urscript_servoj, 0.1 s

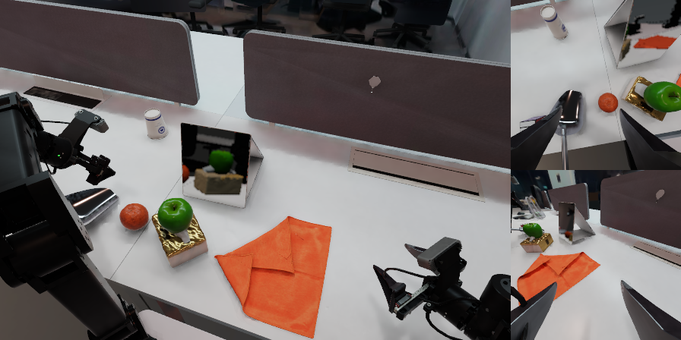R joints 5 52 17 16 -42 -13, 271 -158 155, 64 72 -27, 75 -67 -1, 87. L joints 55 89 88 -70 31 61, 277 510 204, 53 -10 -84, -22 -98 -2, 87. Camera -72 19 697, 66 21 -73, 30 -95 0
servoj([0.0870, 0.9015, 0.2988, 0.2843, -0.7263, -0.2257]) # right
rq_move(3) # right
servoj([0.9649, 1.5553, 1.5363, -1.2223, 0.5332, 1.0607]) # left
rq_move(3) # left

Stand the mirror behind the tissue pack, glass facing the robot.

rq_move(0) # right
servoj([0.9975, 1.5434, 1.5518, -1.2631, 0.4994, 1.0200]) # left
rq_move(0) # left
